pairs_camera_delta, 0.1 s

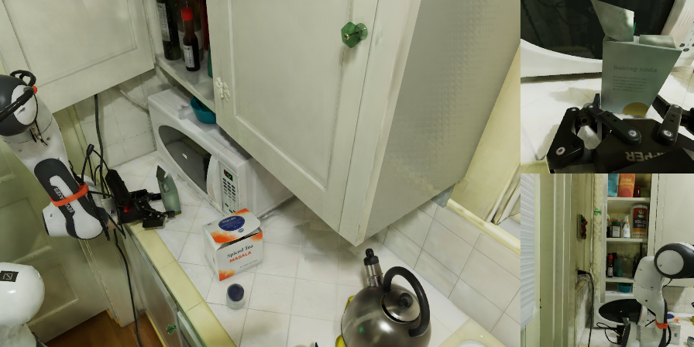R -280 95 1297, 81 -11 57, 53 55 -65, 84. Camera 944, 0 -76 -65

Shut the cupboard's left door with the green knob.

position x=-32 y=+4 z=-22 rotation rx=-0.1 ry=+0.0 rz=+0.2 grip=+1
